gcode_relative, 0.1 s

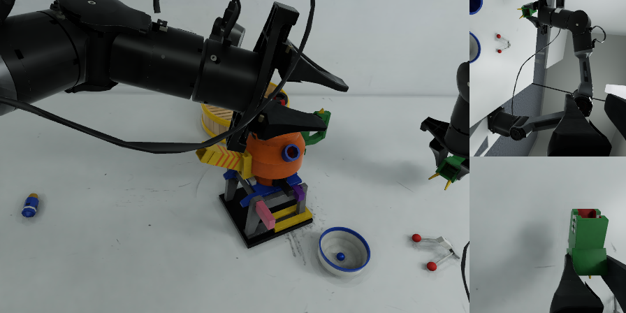R 469 -397 83, 19 -27 -94, -82 -57 0, 36. L 299 -72 331, 5 -95 -29, 12 -29 95, 40. Camera 14 19 515, 74 -1 -67, 0 -100 1

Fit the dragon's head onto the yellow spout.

T1 G91 G1 X0.3 Y0.0 Z6.3 A-1.1 B-1.1 C2.3 S24.4
T2 G91 G1 X0.1 Y-9.5 Z-3.0 A-0.1 B0.1 C-0.2 S46.6
